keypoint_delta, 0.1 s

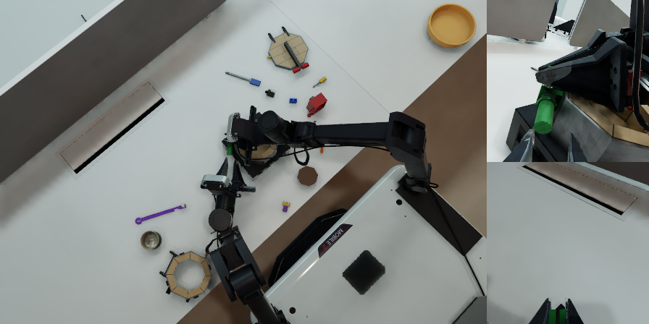R -65 1081 314, -87 49 10, 11 -1 99, 14. L -59 1105 241, 12 -1 99, 93 -34 -12, 28. Camera 1200, -2 98 22, 100 2 0

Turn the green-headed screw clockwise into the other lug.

R499501500502500510498500483 L499501500499500501490503499
